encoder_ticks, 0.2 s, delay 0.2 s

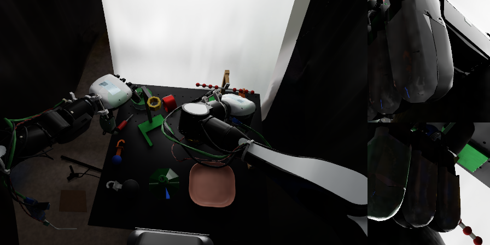R joints -9 -96 82 -62 -94 27, 500 -120 90, 23 20 -95, -66 75 0, 30, tips 39 99 70, 40 44 75, 24 75 5, 40 72 -8, 55 71 -20. L joints 28 -57 75 15 -15 49, 532 185 93, 1 -36 -93, 86 -48 19, 95, tips 11 -132 82, 13 -12 86, 14 -73 18, 31 -74 7, 48 -74 -3. Camera 138 -16 740, 51 3 -86, 7 -100 1
1946,954,2981,1340,982,2351,30,39,99,70,40,44,75,24,75,5,40,72,-8,55,71,-20,2367,1399,2896,2215,1877,2610,95,11,-132,82,13,-12,86,14,-73,18,31,-74,7,48,-74,-3

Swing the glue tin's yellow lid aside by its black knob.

1942,944,2949,1302,980,2536,37,39,99,70,40,45,75,24,75,5,40,72,-8,55,71,-20,2367,1399,2896,2215,1877,2610,95,11,-132,82,13,-12,86,14,-73,18,31,-74,7,48,-74,-3
